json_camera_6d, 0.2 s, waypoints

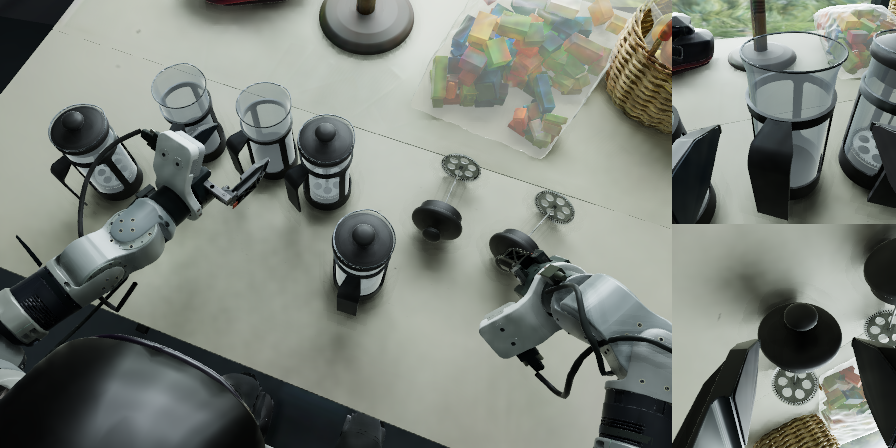R 227 62 628, -8 -9 99, -64 -76 -12, 50. L -127 -102 659, 59 -67 45, 80 55 -24, 83. Camera 686, 0 -39 -92
{"right": {"position": [0.227, 0.062, 0.628], "rotation": [-0.765, 0.644, -0.003, -0.639, -0.760, -0.121], "gripper": 0.050}, "left": {"position": [-0.127, -0.102, 0.659], "rotation": [0.085, -0.500, -0.862, 0.803, 0.546, -0.238], "gripper": 0.083}}

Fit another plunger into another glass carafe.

{"right": {"position": [0.227, 0.059, 0.644], "rotation": [-0.768, 0.640, -0.004, -0.635, -0.763, -0.118], "gripper": 0.050}, "left": {"position": [-0.118, -0.115, 0.662], "rotation": [0.082, -0.504, -0.860, 0.803, 0.545, -0.243], "gripper": 0.083}}
